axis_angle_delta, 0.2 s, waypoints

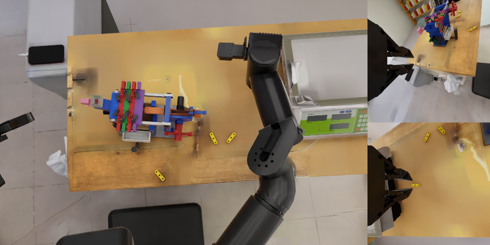R 572 -462 65, -4 -17 -98, 97 -24 0, 27. L 438 254 220, 49 -31 -82, -11 91 -41, 21. Camera 206 -187 1113, 21 -1 -98, -6 -100 0

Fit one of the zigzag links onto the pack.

right position: 0.0 -0.2 -0.7; rotation: -0.23 0.40 -0.89 0.1; gripper: 2.8
left position: 0.0 0.0 0.0; gripper: 2.1
